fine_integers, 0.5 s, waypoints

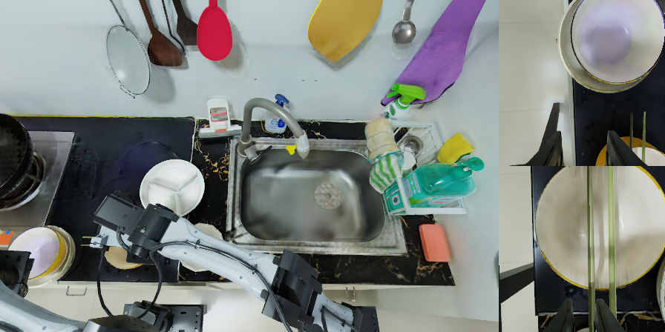R 171 264 316, -1 40 -92, 100 -1 -2, 15. L 93 481 380, 10 29 -95, 99 -3 10, 31. Camera 63 14 1003, 43 -1 -90, 1 -100 1
17098,26360,31644,-19988,-19746,-4029,1541,9258,48095,37950,-21172,-20933,-4242,3073

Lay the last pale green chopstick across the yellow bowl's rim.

17962,14082,33402,-21504,-21356,-3082,3074,9263,48106,37974,-21164,-20924,-4268,3128
